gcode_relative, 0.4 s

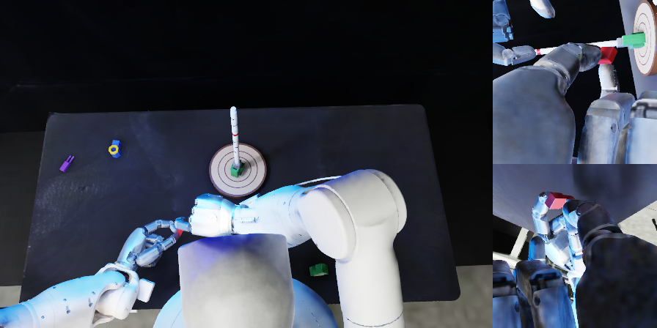R 320 126 193, 27 42 -87, -24 -84 -48, 35, tips -49 -72 202, -46 -116 202, -26 -75 100, -5 -78 94, 13 -85 83. L 312 175 131, 34 -93 -13, 73 34 -60, 7, tips -38 88 191, -39 101 191, -25 76 99, -4 79 94, 15 84 84. Camera 67 -8 1231, 36 0 -93, -1 -100 -1

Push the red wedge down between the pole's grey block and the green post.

T1 G91 G1 X-2.7 Y-2.7 Z-4.1 A-1.8 B-4.3 C4.2 S36.5
T2 G91 G1 X1.5 Y-7.9 Z2.3 A-1.0 B-0.4 C-0.6 S0.0
